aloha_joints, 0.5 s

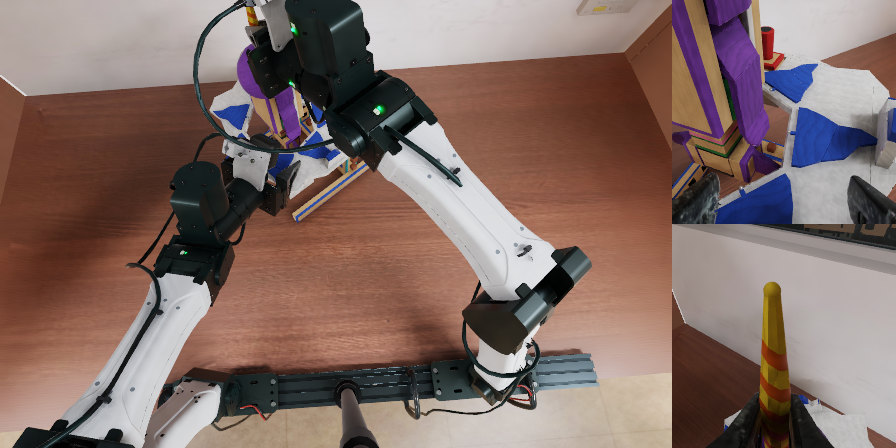R joints 36 114 124 -22 1 1, 481 111 411, 79 57 -24, 58 -81 0, 11. L joints -12 73 43 11 21 7, 384 107 238, 79 -53 -31, -56 -83 1, 58. Camera 72 31 786, 32 -2 -95, -7 -100 0
[-0.212, 1.272, 0.753, 0.191, 0.363, 0.120, 0.60, 0.631, 1.996, 2.156, -0.393, 0.018, 0.017, 0.12]

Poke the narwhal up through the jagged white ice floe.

[-0.222, 1.296, 0.783, 0.210, 0.331, 0.103, 0.60, 0.631, 1.985, 2.156, -0.395, 0.018, 0.017, 0.00]
